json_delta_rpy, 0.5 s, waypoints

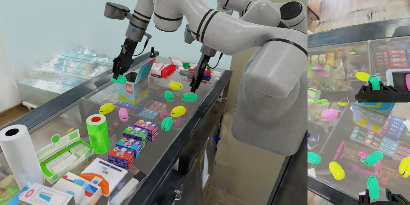R 264 -86 62, 24 11 -96, 43 -90 0, 41. L 482 98 132, 34 22 -91, -1 -97 -24, 21. Camera 9 683 463, 42 -75 -51, -87 -49 0

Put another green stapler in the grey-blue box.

{"right": {"position": {"x": 11.0, "y": 6.9, "z": -33.5}, "rotation": {"roll": 0.0, "pitch": -0.1, "yaw": 0.1}, "grip": 0.67}, "left": {"position": {"x": 1.9, "y": -44.4, "z": -4.4}, "rotation": {"roll": -12.4, "pitch": -4.1, "yaw": -0.1}, "grip": 0.16}}
